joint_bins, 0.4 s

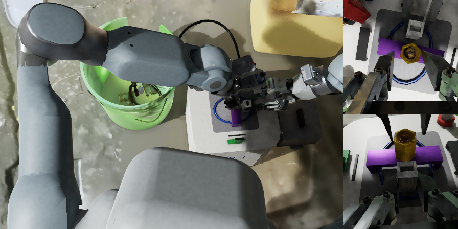R joints 19 47 -94 66 56 25 -59, 455 -138 272, -19 74 -65, 97 24 -1, 22. L joints -33 -73 89 -95 -108 41 -15, 448 -98 311, 15 -30 -94, -90 -44 0, 36. Camera -5 9 1450, 32 5 -95, 16 -99 0

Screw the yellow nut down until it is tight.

128 128 128 128 128 128 128 0 126 119 130 118 53 91 56 92
